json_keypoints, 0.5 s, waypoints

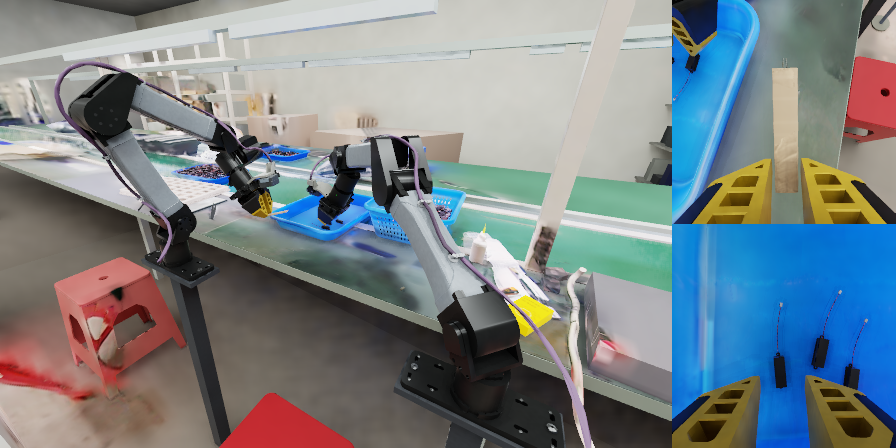R 367 133 42, 10 48 -87, 100 -3 9, 28. L 209 236 98, 14 -58 -80, -97 -25 1, 15. Camera -337 -324 397, 78 47 -40, 52 -86 0
{"right": {"points": [355.0, 75.5, 146.6, 342.6, 134.0, 39.8, 390.6, 132.6, 44.4]}, "left": {"points": [192.3, 306.5, 194.2, 192.4, 232.1, 98.4, 226.2, 240.7, 98.2]}}

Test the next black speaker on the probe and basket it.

{"right": {"points": [355.4, 79.6, 128.6, 343.5, 138.4, 21.9, 391.9, 136.0, 26.2]}, "left": {"points": [193.1, 306.2, 194.1, 200.3, 233.4, 98.4, 219.7, 238.2, 98.3]}}
